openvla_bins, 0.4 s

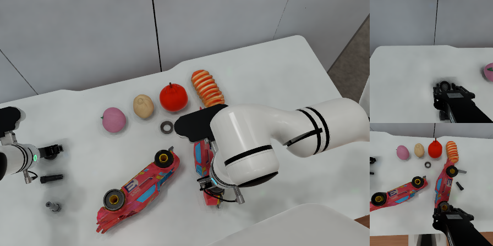R 71 132 637, 0 31 95, 96 -27 9, 37. L -369 78 775, -12 3 99, 96 -25 12, 49. Camera 748, 0 -45 -89

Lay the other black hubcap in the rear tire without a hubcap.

128 128 128 128 129 127 214 128 128 128 128 128 128 0
